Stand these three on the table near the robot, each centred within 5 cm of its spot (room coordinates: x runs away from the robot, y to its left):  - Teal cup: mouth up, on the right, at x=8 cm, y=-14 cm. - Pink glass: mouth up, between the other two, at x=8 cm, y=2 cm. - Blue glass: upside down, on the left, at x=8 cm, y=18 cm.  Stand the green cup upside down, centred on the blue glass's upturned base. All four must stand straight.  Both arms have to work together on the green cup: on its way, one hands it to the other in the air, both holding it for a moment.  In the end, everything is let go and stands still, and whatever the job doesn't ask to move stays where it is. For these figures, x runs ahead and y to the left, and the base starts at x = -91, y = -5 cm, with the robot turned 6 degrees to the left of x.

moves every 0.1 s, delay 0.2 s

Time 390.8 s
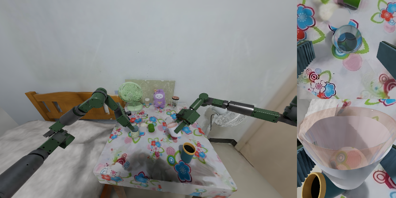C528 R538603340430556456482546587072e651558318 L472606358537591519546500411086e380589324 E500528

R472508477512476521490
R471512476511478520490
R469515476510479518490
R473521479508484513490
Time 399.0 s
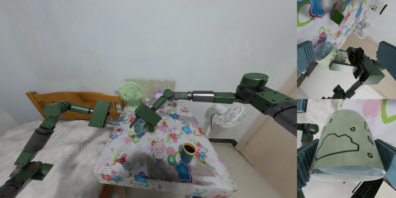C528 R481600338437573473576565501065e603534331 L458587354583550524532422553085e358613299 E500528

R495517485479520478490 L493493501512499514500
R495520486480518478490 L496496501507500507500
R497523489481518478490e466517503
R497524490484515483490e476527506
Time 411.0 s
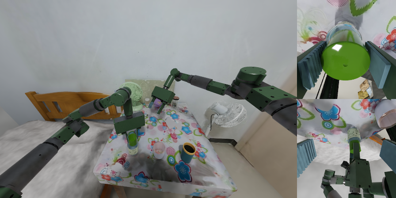C528 R511582366453580462558495419086e598531331 L479611331503600492591501541049e402573332 E500528

L500501500500500500518
hold
hold
hold
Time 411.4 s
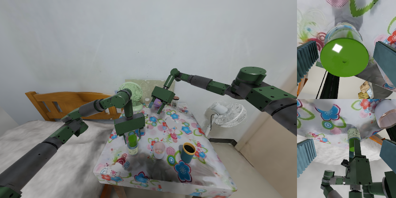C528 R511582366453580462558495419086e598531331 L479611331503600493591500541076e402570333 E500528

L500487501500500500510
L500475501500500500510
L499459503
L499447504
L499452503e501455500
L499462502e498459498
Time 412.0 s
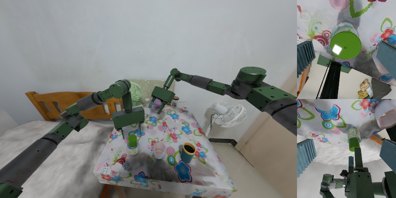C528 R511582366453580462558495419086e598531331 L478595332503600492591500541086e403561333 E500528

L499479502
L500494501
hold
hold
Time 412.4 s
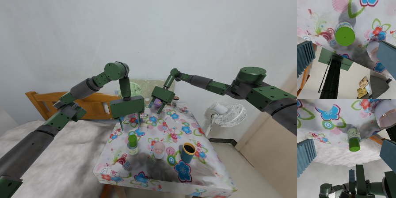C528 R511582366453580462558495419086e598531331 L478585332503600493591500541086e403550333 E500528

hold
hold
hold
hold
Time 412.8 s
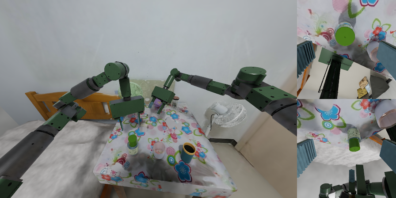C528 R511582366453580462558495419086e598531331 L478585332503600493591500541086e403550333 E500528

hold
hold
hold
hold
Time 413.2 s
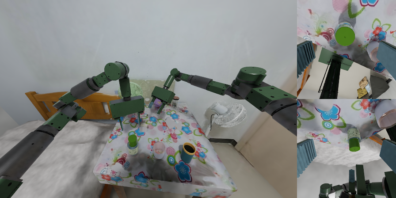C528 R511582366453580462558495419086e598531331 L478585332503600493591500541086e403550333 E500528

hold
hold
hold
hold
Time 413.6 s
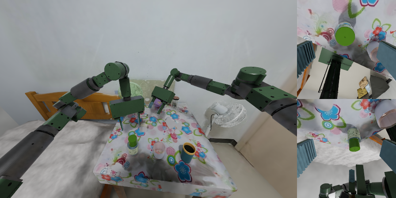C528 R511582366453580462558495419086e598531331 L478585332503600493591500541086e403550333 E500528

done
